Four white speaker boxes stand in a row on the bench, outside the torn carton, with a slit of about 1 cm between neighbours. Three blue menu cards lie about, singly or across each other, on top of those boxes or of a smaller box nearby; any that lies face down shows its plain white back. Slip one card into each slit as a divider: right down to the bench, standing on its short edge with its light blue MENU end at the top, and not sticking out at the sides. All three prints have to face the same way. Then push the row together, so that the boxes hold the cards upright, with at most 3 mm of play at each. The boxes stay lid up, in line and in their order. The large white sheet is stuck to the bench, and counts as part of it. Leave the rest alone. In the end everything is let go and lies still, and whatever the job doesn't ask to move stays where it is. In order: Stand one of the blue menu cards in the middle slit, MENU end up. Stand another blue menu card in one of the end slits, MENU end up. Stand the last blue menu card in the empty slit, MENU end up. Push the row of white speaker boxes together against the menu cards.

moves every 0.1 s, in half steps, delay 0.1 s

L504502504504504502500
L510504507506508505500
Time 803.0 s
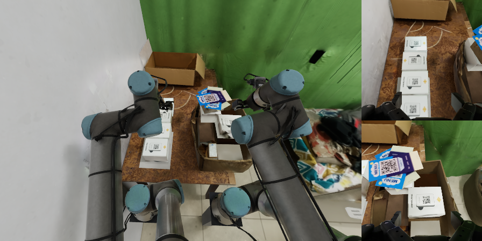C552 R574635373501588547600502494087 L467635375501589546600502495087

L522512518517522511495
L532518525525532517495
L547526539535548524489
L559532547543560530489
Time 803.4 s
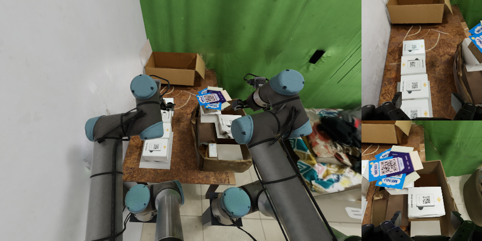C552 R574635373501588547600502494087 L470636377501586551599506488086

L569536554549570536486
L574540557555574538488
L578540559557578542485
L578540559557578542488
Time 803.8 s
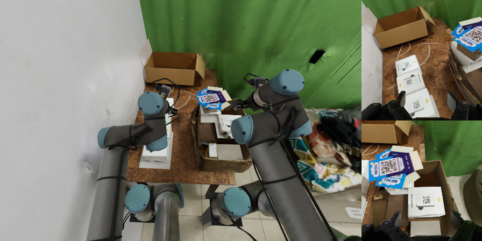C552 R574635373501588547600502494087 L477641384506575566590524464074

L578540559559578543485
L578540559558578540488
L579538557560580541485
L577538556560580541488
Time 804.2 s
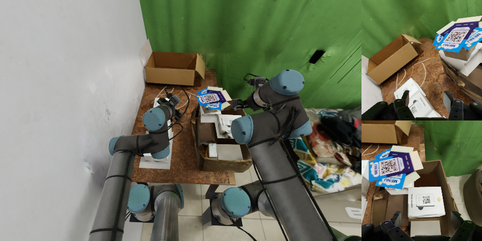C552 R574635373501588547600502494087 L487645391519559579569549447062

L577538556560580541485
L577536556560578541488
L577536556560578541489
L578536554560578541493
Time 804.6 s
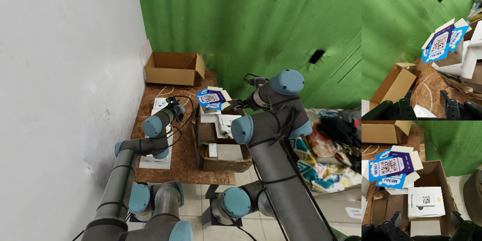C552 R574635373501588547600502494087 L496650399538543582540572444050

L580536555560578541500
L580536555560578541500
L581534556560578541500
L581532558560578541500
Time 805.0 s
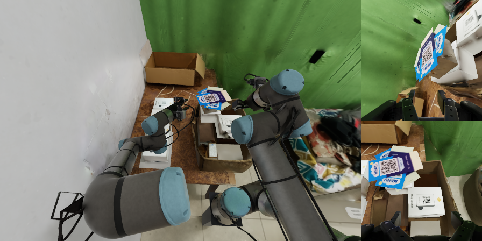C552 R574635373501588547600502494087 L506654406557532575508589456044

L584532560550568534500
L587532563542556528500
L584530560529538519500
L581528558517524511500
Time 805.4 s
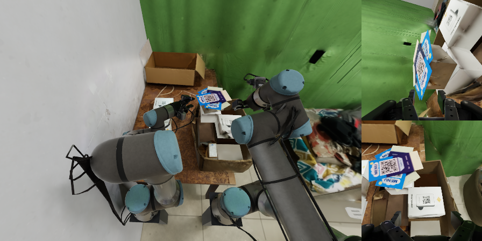C552 R574635373501588547600502494087 L516658413573527563484596477044

L564522545511512505500
L549518536505506503500
L530510524
L520506514
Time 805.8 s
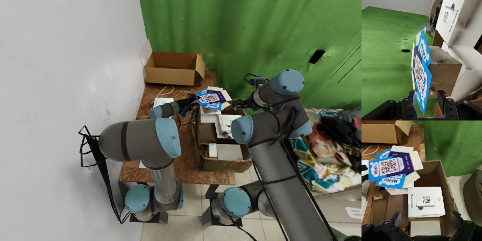C552 R574635373501588547600502494087 L524661419577526558480597484044

L510504507
L504502504
hold
hold
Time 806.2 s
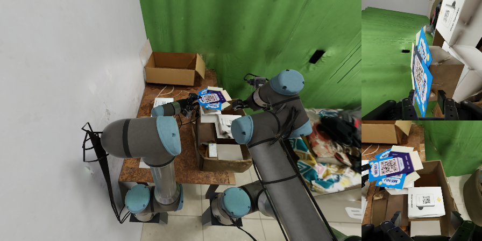C552 R574635373501588547600502494087 L526661420577526558479597484044

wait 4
L505500503
L512500504
L513500504
L513500504
L511500505500500500460
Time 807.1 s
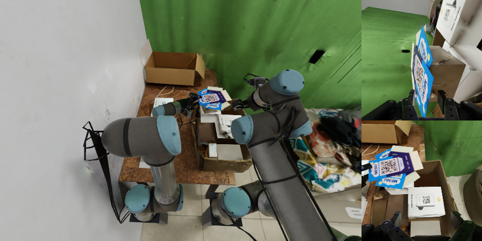C552 R574635373501588547600502494087 L527661420577526558479597484044

L509502504500500500460
L505502503500500500460
L504502502
L502492501500500500464
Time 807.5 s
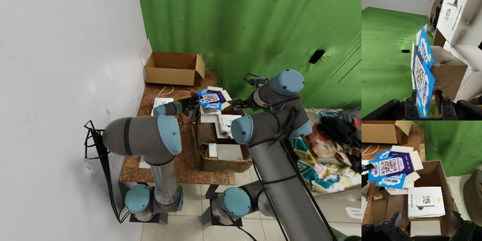C552 R574635373501588547600502494087 L528661421577526558479597484028

L502482501500500500478
L504452502500500500491
L504426504500500500492
L504392506497498501492
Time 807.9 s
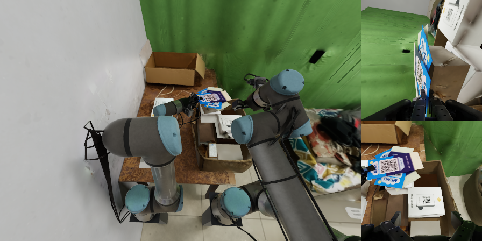C552 R574635373501588547600502494087 L528659421577526558479597485007

L500368504497496501493
L468352506487478509495
L435344505479460516500
L397354505467444526500
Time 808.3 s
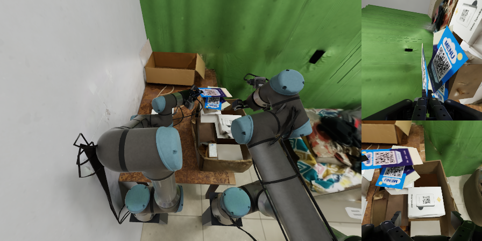C552 R574635373501588547600502494087 L527645423575528560479596482003

L369368499458432530496
L348396491451428536496
L335418485446426538496
L328452477441428542496
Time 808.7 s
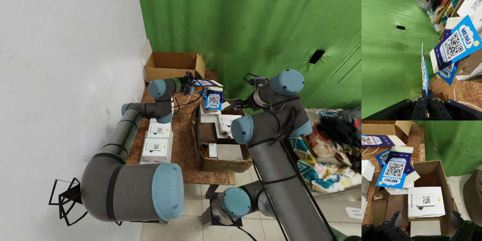C552 R574635373501588547600502494087 L513629424553546571475589461003

L324476473438432543496
L326506469435436546496
L327530465434438548496
L336558465432442551496
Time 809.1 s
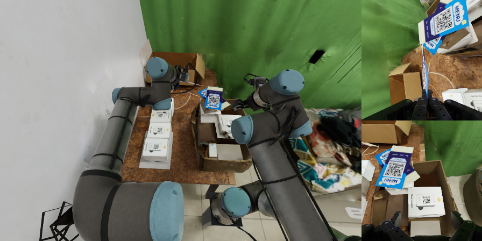C552 R574635373501588547600502494087 L493625422522571567477570433003

L343580466429446554496
L356604466429450556496
L368620470428454560496
L388630473432460560496
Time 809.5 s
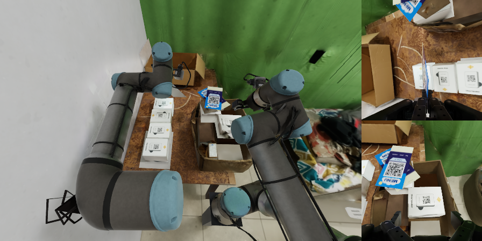C552 R574635373501588547600502494087 L473635419491589545483543411003

L406632478437466560496
L428622482446472554496
L446610487454478548496
L464584491466486537496
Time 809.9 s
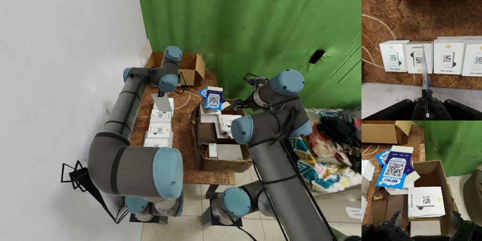C552 R574635373501588547600502494087 L461651416464592516491514401003

L476564495475490528496
L486540497485494517496
L492524498490496511496
L496512498495498506496
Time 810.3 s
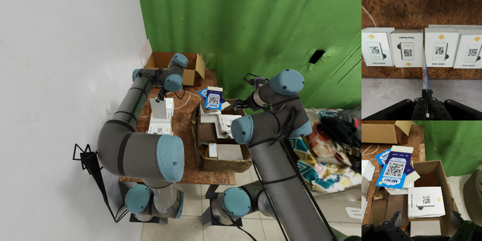C552 R574635373501588547600502494087 L458659416452587504495502400003

L498506499
hold
hold
hold
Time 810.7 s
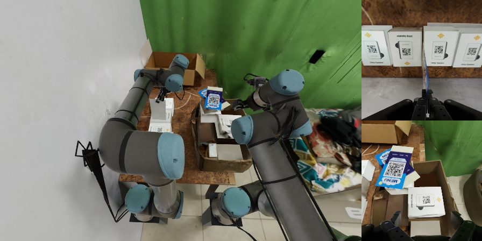C552 R574635373501588547600502494087 L458660416450587502496500400003

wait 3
L504504502499498497497
L507510504
L511520505497496496497
L510528507496496496497
L508536506
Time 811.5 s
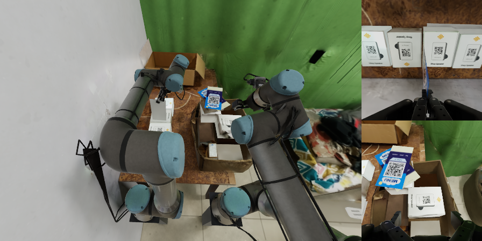C552 R574635373501588547600502494087 L458661416450587501497499400003

L507540504
L504542502
L502546501
L497558501500500496497
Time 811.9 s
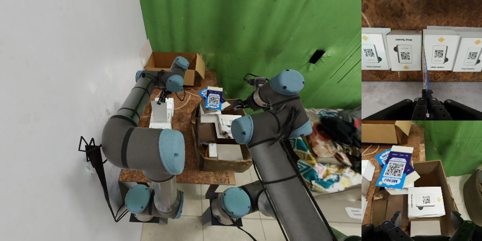C552 R574635373501588547600502494087 L459666416451587499498498400003

L493568501
L487588500500500491497
L482602500499500488497
L480606499500500487497
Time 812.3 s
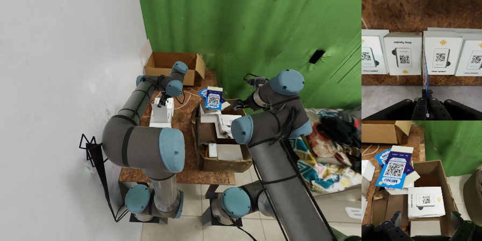C552 R574635373501588547600502494087 L459673416453588499498498400003

L480606499500500487497
L484586501499500488497
L488566501500500491497
L493542501
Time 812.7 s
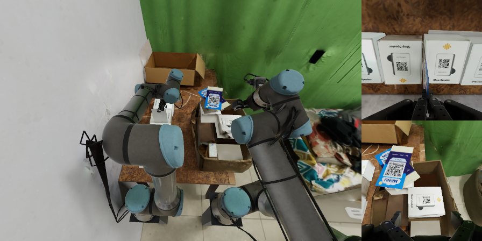C552 R574635373501588547600502494087 L456685417458591499498498400003

L496526500
L496516498501500498531
L498510499500500500531
L498508499500500500531
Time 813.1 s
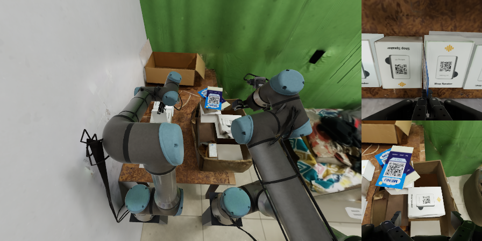C552 R574635373501588547600502494087 L456689417459591499498498400003

L498506499500500500531
L498504499500500500524
L498502499500500500509
hold
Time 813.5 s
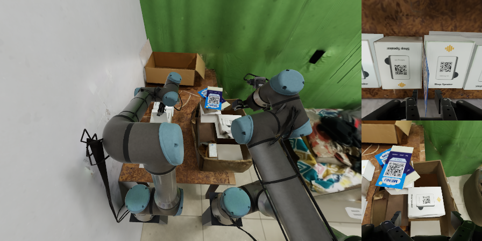C552 R574635373501588547600502494087 L456690417459591499498498400034

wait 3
L506486501
L511474501
L530438502505502498500
L550402503511502496500
L572386498534510490500
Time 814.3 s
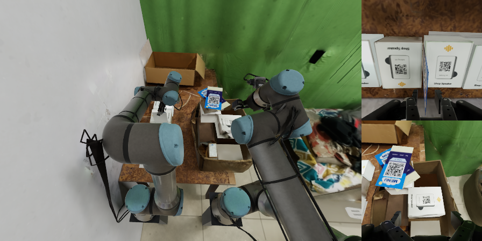C552 R574635373501588547600502494087 L457687417459591499497498400034

L591382492555516483500
L615388479574522477505
L633398466588528472505
L655408450593532470507
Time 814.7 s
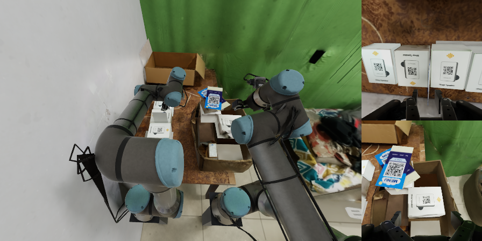C552 R574635373501588547600502494087 L467674416465592519493518402034

L673416436598536469507
L689428422597538468507
L701438410594540469500
L711450404588544466505
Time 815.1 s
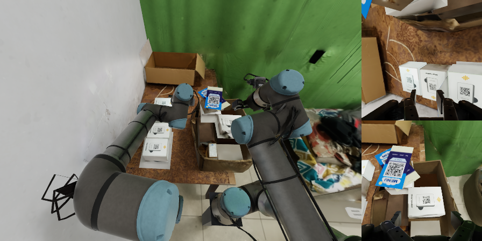C552 R574635373501588547600502494087 L487664410482579558484556419040

L715460399584546466500
L717472409580548461500
L717482418574552459500
L690496460563550458500
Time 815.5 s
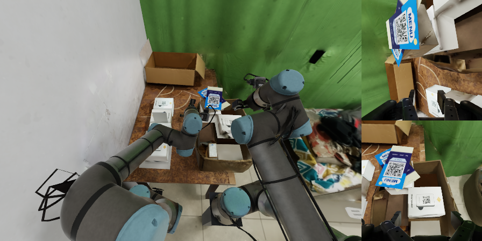C552 R574635373501588547600502494087 L513659400505554584481583448044

L663506496553550457500
L619514530536536469500
L584518555522526478500
L555518556512514488500
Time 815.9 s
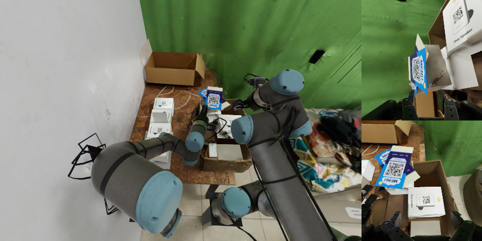C552 R574635373501588547600502494087 L533659398529531591489595471044

L535512551507508495500
L521508535
L512504521
L507502513
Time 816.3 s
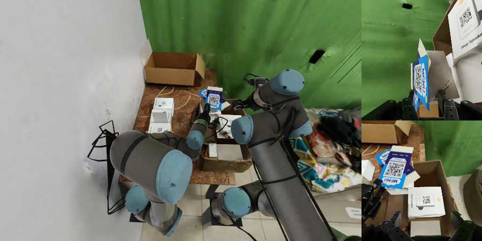C552 R574635373501588547600502494087 L538661404534526590491596475044

L505500507
L504500502
hold
hold
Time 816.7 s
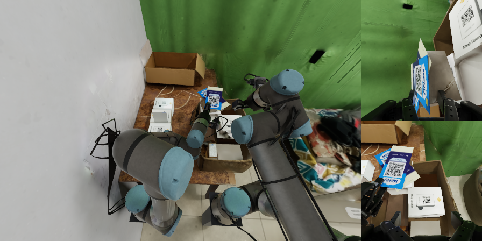C552 R574635373501588547600502494087 L539661405535526590491597476044

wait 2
L504500502
L506502505
L507502508498498499500
L509504509
L507506508498498499460
L505504507500498500460
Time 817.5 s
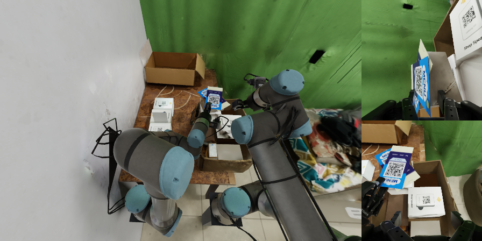C552 R574635373501588547600502494087 L540661406534526590491597476044

L504504506500498500460
L502502505
L500490504500500500464
L501480503500500500478
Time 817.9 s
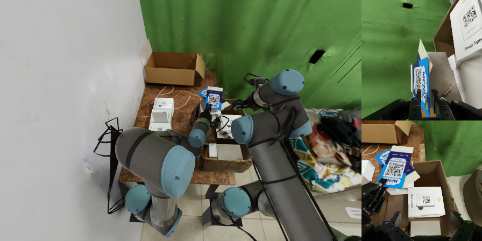C552 R574635373501588547600502494087 L540662406534526590491597476014

L502452505500500500492
L503424508500500500492
L496392509498498499493
L491366509497498501494
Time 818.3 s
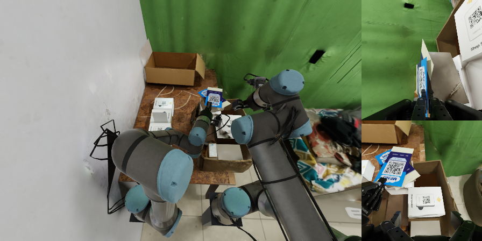C552 R574635373501588547600502494087 L541657407534526590491597476005

L445360493486490502495
L402360481475484501500
L358376463462478501500
L327388452453472501496
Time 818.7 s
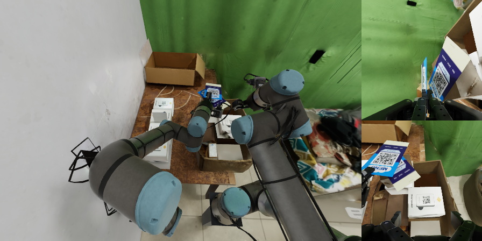C552 R574635373501588547600502494087 L536641407531531590491595471003

L306412441442470500496
L292428432435468501496
L285460424426470501496
L281484420420472500496
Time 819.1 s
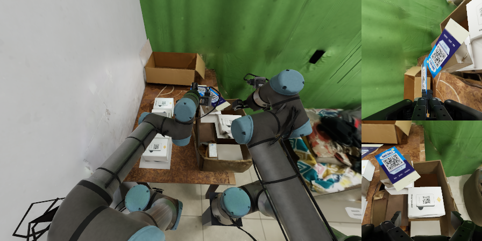C552 R574635373501588547600502494087 L513629402520551584495586449003

L285522415413476499496
L290550415409480499496
L303584420406488500496
L315608423403492501496
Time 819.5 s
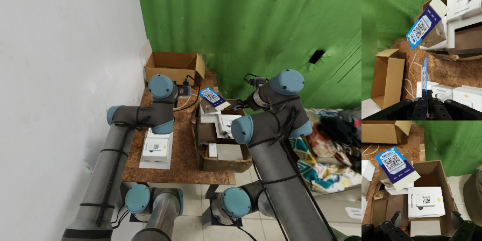C552 R574635373501588547600502494087 L487631393511577562501563422003

L332624434406500505496
L347634444410506506496
L372626456420508507496
L390614465431510508496
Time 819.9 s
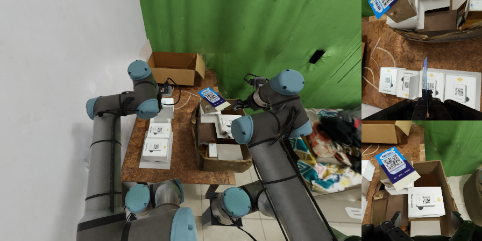C552 R574635373501588547600502494087 L466645385508596528501528404003

L419588475448510505496
L439566483462508505496
L461542489476506504496
L476524495486504502496
